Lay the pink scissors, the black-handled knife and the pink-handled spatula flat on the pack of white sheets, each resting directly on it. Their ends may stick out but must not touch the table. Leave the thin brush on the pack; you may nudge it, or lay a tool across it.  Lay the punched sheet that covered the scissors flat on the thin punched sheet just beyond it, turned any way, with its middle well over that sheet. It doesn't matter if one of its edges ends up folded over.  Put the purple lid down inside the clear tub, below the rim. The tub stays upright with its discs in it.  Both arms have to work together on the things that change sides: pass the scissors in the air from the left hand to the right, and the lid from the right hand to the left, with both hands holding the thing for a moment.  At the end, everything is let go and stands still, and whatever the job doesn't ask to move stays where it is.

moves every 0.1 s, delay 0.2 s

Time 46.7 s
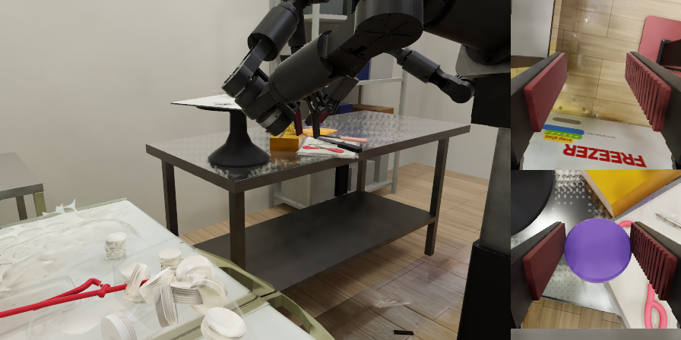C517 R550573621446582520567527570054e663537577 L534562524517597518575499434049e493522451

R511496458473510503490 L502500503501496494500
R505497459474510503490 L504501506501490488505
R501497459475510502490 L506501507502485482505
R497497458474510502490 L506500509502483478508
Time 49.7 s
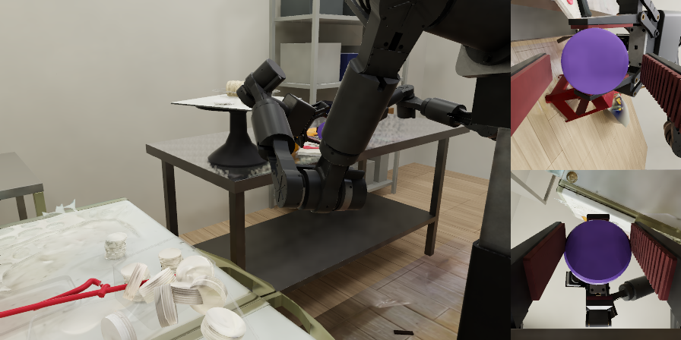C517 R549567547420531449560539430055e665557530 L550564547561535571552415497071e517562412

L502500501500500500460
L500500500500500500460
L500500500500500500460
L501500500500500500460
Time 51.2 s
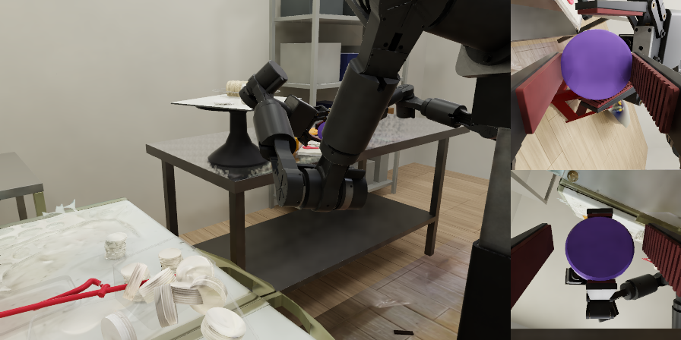C517 R549566547419531449559539429074e667559532 L551565549561535571553415497054e517562412

R516493510e524508521 L480493478498499501490
R523491515e530510526 L470491469496498501490
R521494512 L461495463491497505490
R515496508 L456501460485495508490
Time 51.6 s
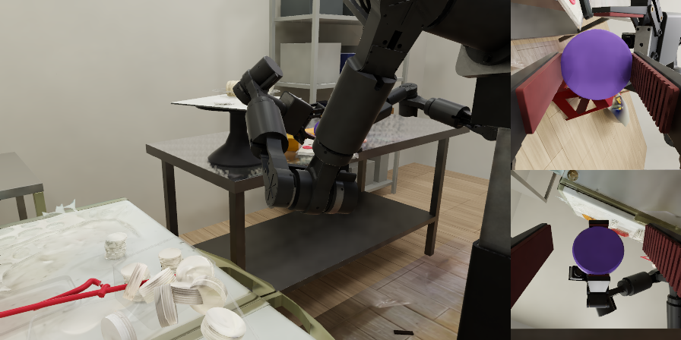C517 R553564550419530449559539429074e672560536 L546562542560537571552415499054e511560408

R507497503 L452505457482494510490
Re516503513 L449505457482494511490
Re517503514 L447505457481494511490
R501501498 L449505456480493511490
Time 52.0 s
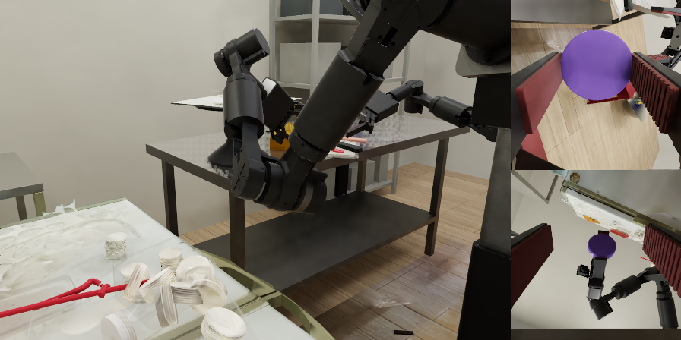C517 R558563554419530449559539430074e676562540 L528563525550558564559423523054e498554402

R501501498 L449504456481493511490e470473504
R501500498 L450504456481494510490e473473505
L453503456482495509490
Re511501509 L454502455483495509490
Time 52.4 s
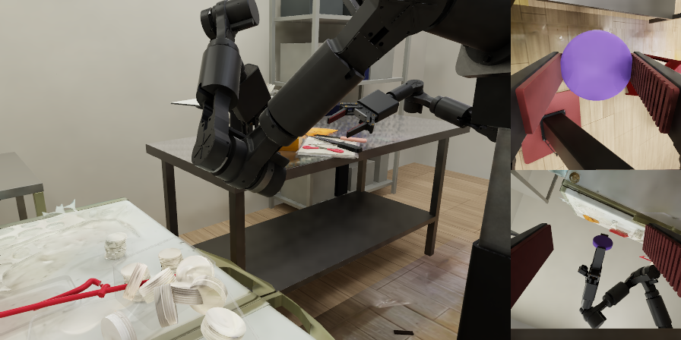C517 R559563554419530449559539430074e679562543 L507565505534581548565443550054e484543402

Re511501509 L457502454484495508490
L460502453486495507490
L461503449486496506490
L462502446486497505490
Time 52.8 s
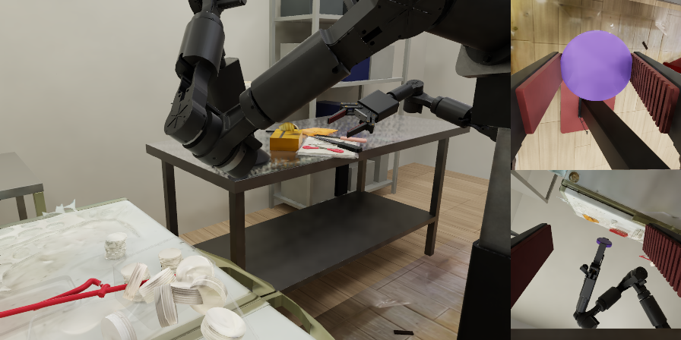C517 R559563554420530449559539430074e682563545 L489566486521594528567465566054e475532401

L464502443488497504490
L466502442490498504490e496492472
Re506500506 L470501440491498503490e498494469
Re506500506 L473501440492499501490
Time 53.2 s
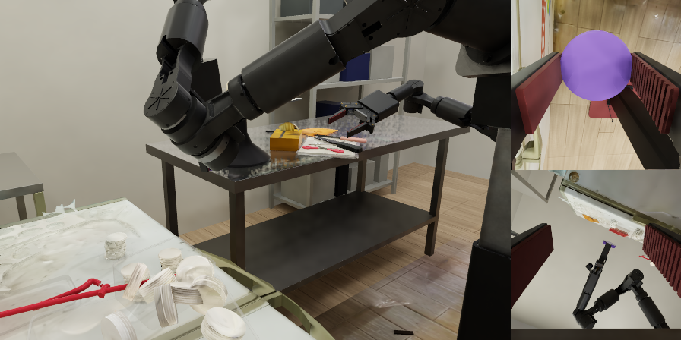C517 R559563554420530449559539430074e682563545 L474567463514598510566483573054e470526392

L476502442493499501490
L479502444493499501490
L483503448494499501490
L486503452495499501490
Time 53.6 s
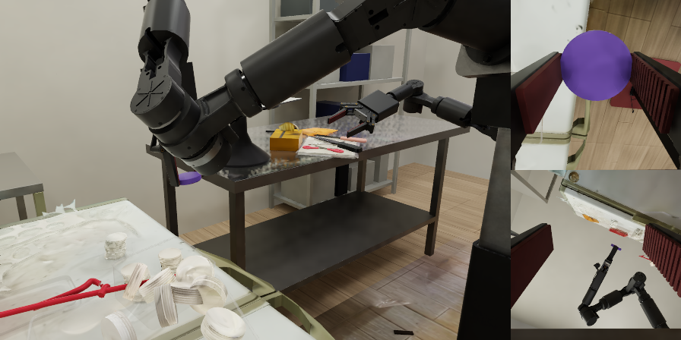C517 R559563554420530449559539430074e683563546 L463568438512599500566493575054e471523378

L490506446496499500490
L492509439496499500490
L500511443
L508513450
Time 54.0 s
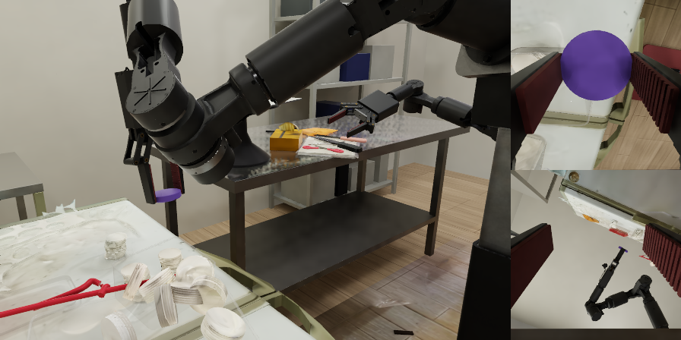C517 R559563554420530449559539430074e684563547 L457570416511599493566498575054e475521363

L508510465
L505506478
L502503490
L501501497
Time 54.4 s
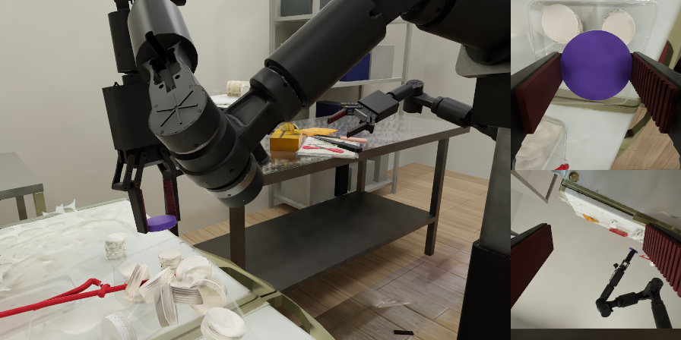C517 R559563554420530449559539430074e684563547 L459574398511599491565500576054e484524350

hold
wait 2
L503503496500502500490
L506506492500504500490
L512513486500507500490
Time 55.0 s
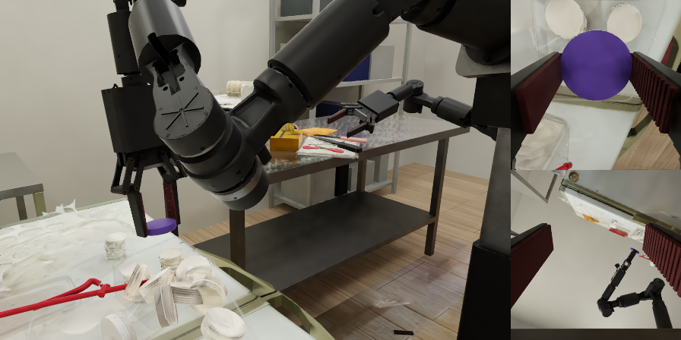C517 R559563554420530449559539430074e684563547 L460574397511599491565500576054e486524347

L517519480500509500490
L512526485500505500490
L506530493
L503530498
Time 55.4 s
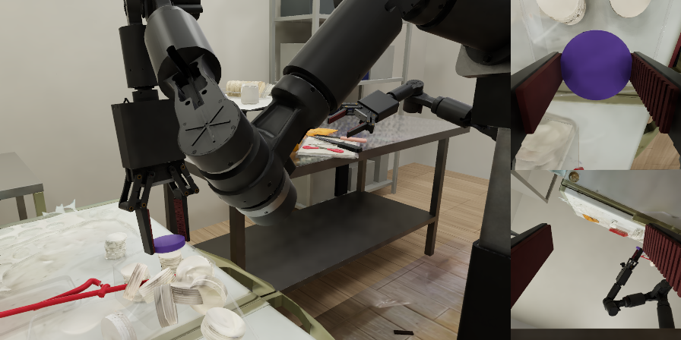C517 R559563554420530449559539430074e684563547 L464580391509599491573500568054e493527342

L502530499
L501526499
L501523500
L501517500
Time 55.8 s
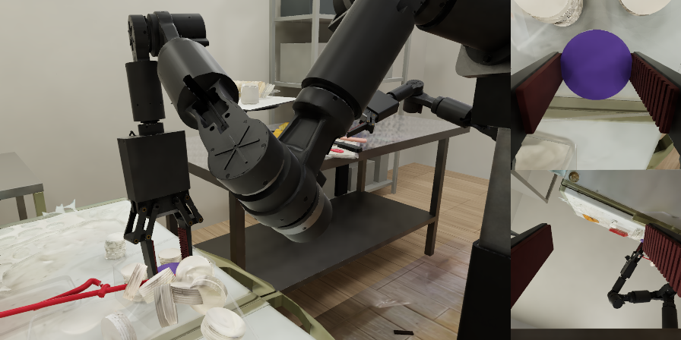C517 R559563554420530449559539430074e684563547 L465592390509599491573500568054e500531340

L501512499
L501506500500501500514
L501502500500501500514
L500500500500500500513
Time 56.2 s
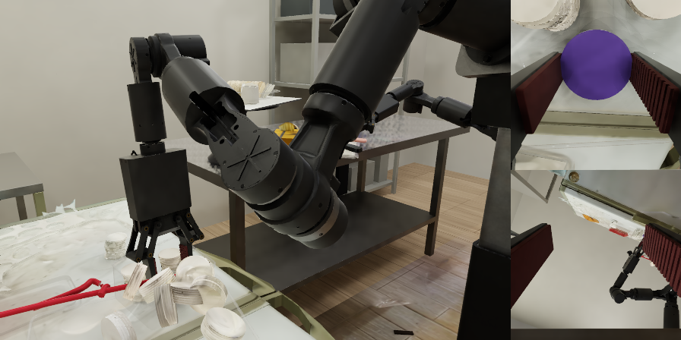C517 R559563554420530449559539430074e684563547 L465599390509599491574500568054e503533340

L500500500500500500507
hold
hold
L500493500
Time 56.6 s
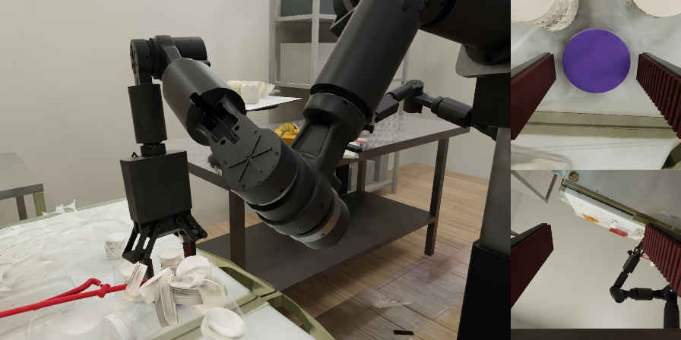C517 R559563554420530449559539430074e684563547 L465599390509599490574500568066e503533339

L500486500
L499470500
L499456500
L498451501
L498451501
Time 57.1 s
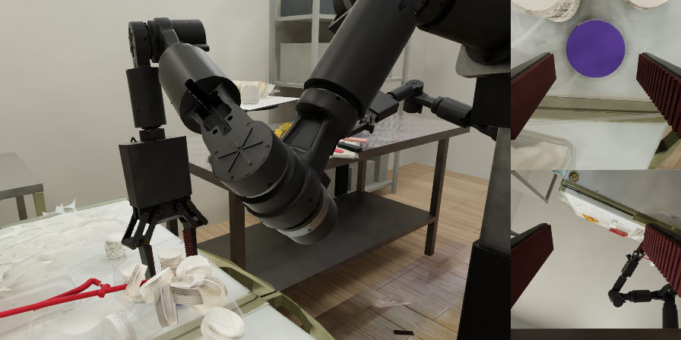C517 R559563554420530449559539430074e684563547 L466591389510599490574499568066e499530340

L498464501
L498478501
L499490500
L499497500
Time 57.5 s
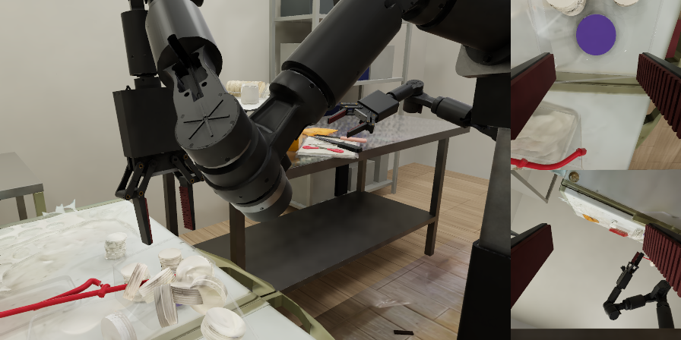C517 R559563554420530449559539430074e684563547 L465574390510599490574499568066e492525342

hold
hold
hold
hold
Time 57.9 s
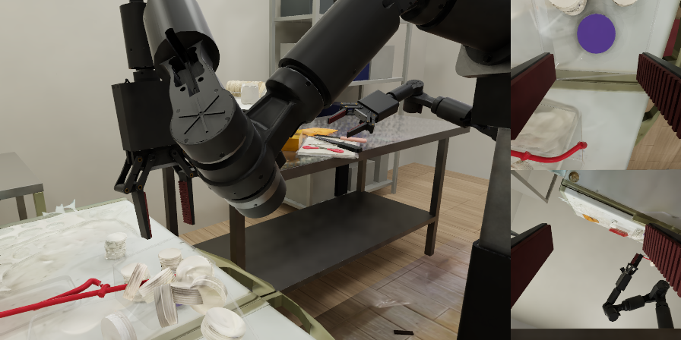C517 R559563554420530449559539430074e684563547 L465572390510599490574499567066e490524342

hold
hold
hold
hold
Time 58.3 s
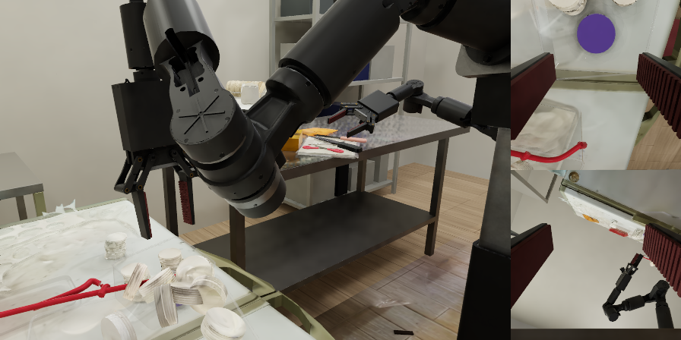C517 R559563554420530449559539430074e684563547 L465572390510599490574499567066e490524342

hold
hold
hold
hold
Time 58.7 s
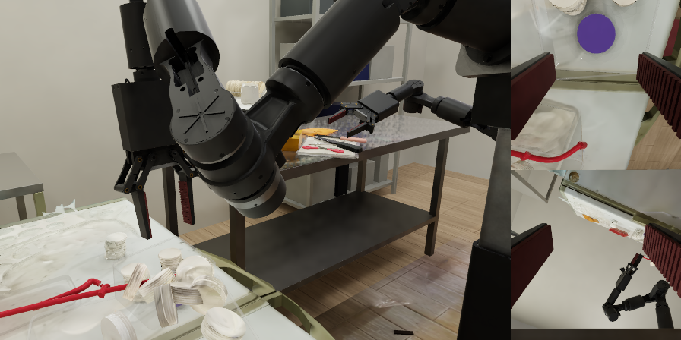C517 R559563554420530449559539430074e684563547 L465572390510599490574499567066e490524342

done
